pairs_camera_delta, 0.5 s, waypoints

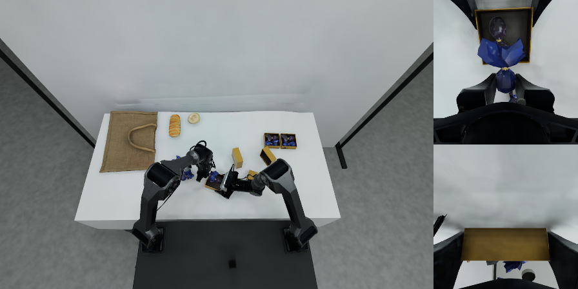R 22 204 1172, -71 5 70, -37 81 -44, 84. L -58 144 1133, 0 48 88, -41 80 -44, 27. Camera 1141, 0 -48 -88

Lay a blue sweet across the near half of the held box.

R: position x=+0 y=+0 z=+0 rotation rx=+0.0 ry=+0.1 rz=+0.1 grip=-2 | L: position x=+26 y=+46 z=+24 rotation rx=+0.1 ry=-1.1 rz=-1.9 grip=-6
